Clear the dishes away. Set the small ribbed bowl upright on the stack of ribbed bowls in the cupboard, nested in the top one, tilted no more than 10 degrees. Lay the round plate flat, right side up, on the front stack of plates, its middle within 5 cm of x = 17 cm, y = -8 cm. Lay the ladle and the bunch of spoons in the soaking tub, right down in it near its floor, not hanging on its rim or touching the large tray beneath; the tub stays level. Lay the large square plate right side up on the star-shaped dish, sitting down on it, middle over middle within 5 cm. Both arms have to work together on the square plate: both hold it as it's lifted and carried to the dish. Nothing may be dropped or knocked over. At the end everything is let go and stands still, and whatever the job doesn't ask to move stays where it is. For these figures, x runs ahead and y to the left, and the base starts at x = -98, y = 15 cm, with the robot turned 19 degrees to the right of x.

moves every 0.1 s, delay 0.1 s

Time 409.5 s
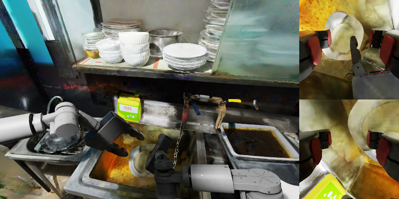C535 R512693392498572569446557438106e578602293 L477674379544584531574446541106e373577304 E500535

R503499502500501500500
R502499501
R502500501500501500500
R501500500
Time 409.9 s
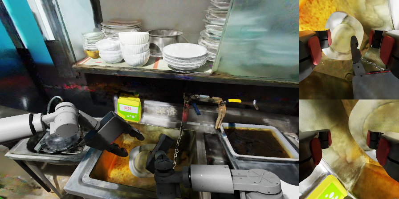C535 R513693392499572569445557439106e578602293 L477674379544584531574446541106e373577304 E500535

hold
hold
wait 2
R505503502502504501500 L501501499
R509507504504508502500 L501502498
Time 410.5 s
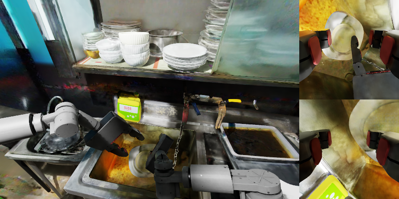C535 R513693393500571570443558442106e576603292 L477674379544584531574446541106e373577304 E500535

R509509503504509503500 L501502497
R509509503504509503500 L501502497
R509509503504509503500 L501502497
R508509503504508503500 L501502497
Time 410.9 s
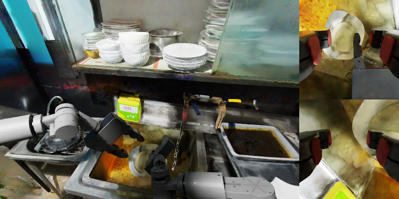C535 R518697394507568573434558453106e572605288 L477675377544584531574446541106e373578304 E500535

R503511501502504502500 L502504495
R500513500e491498496 L503505494
R499510500e494496499 L503504495
R496507499499497499500 L502504495
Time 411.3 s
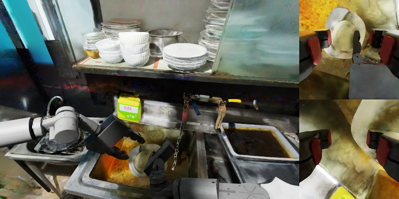C535 R519702395509566575430558458106e568606285 L478676375544584531574447541106e372579303 E500535

R492506498498494498500 L502505493500501499500
R493505498499495499500 L502504495
R494504499499495499500 L502503496
R492503499498494499500 L502503496
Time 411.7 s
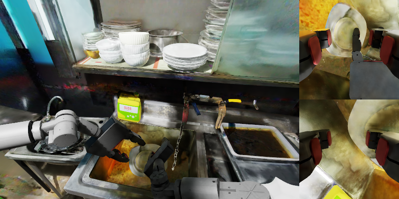C535 R516703395505567574435558452105e570605286 L479678373545584530574446541106e372581302 E500535

R491503499498494499500e508495510 L502503496
R492503499498495499500 L501503496
R496501499499497499500 L501501498
R496501498499497500500 L501501499
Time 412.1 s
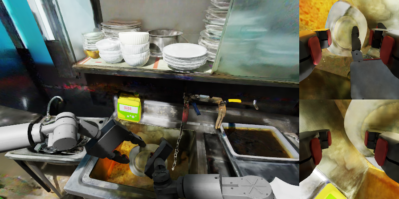C535 R513704394501568573439558446105e572604289 L479679371545584530574446541106e371581302 E500535

R495502498499496500500 L501502498
R494501499499496499500 L501502497
R494501499499496499500 L501502497
R495502498499496499500 L501502498
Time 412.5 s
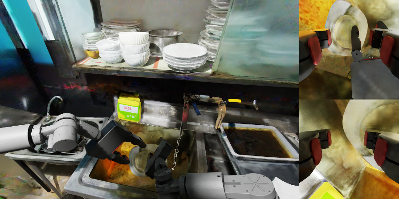C535 R511704394497569572443558442104e574604290 L480680371545584531574446541106e371582302 E500535

R496501498499497500500 L501501498
R497501499499498500500 L501501498
R497501499499498499500 L501501499
R496501498 L501501499
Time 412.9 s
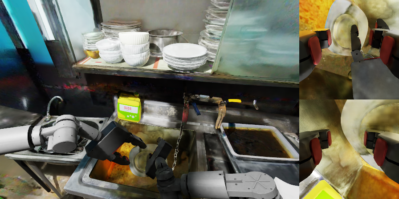C535 R510704394495570571445558440104e575604291 L480680370545584531574446541106e371582302 E500535

R497501499500498500500 L501501498
R497501499499498500500 L501501498
R496501498 L501501498
R497501498500498499500 L500501499
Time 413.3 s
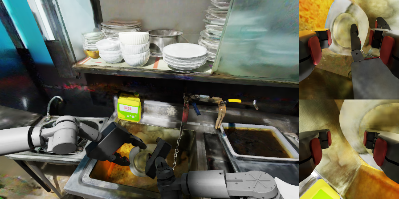C535 R509704394494570571447558438103e576603292 L480681369545584531574446541106e371583301 E500535

R498501499 L501501498
R497501499499498500500 L501501498
R497500498 L501502498
R497501498499498500500 L501502499
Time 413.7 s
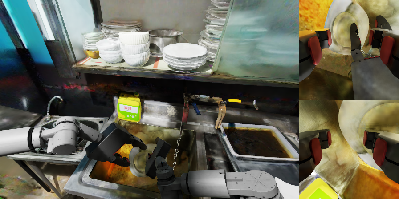C535 R508704393493571570449558437103e576603292 L480681369545584531574446541106e371583301 E500535

R497501499 L501501499
R497500499 L501500498
R498501499 L500500499
hold
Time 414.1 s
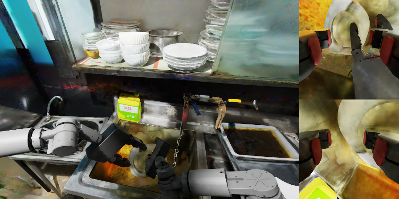C535 R507704393492571570450558436103e576603292 L481682368545584531574446541106e371584301 E500535

hold
hold
hold
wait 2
R501492500
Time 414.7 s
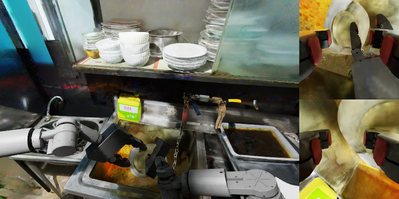C535 R507705393492571570450558436103e576602292 L481682368545584531574446541106e371584301 E500535

R501483500
R507486501501502499500
R513493501502505499500
R515496500503507499500
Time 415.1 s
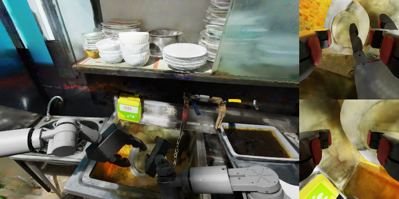C535 R508700393493571570449558437106e577601294 L481682368545584531574446541106e371584301 E500535

R511497500502505500500
R510497499502505500500
R512497499502506499500
R513497500502506499500
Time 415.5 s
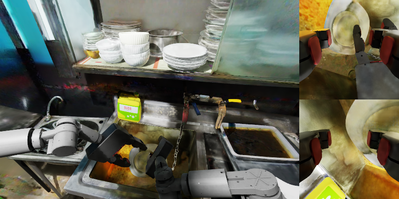C535 R513699393500569573444560443106e576602292 L481682368545584531574446541106e371584301 E500535

R511497500502505500500
R506503500501503500500
R502508500
R499509499
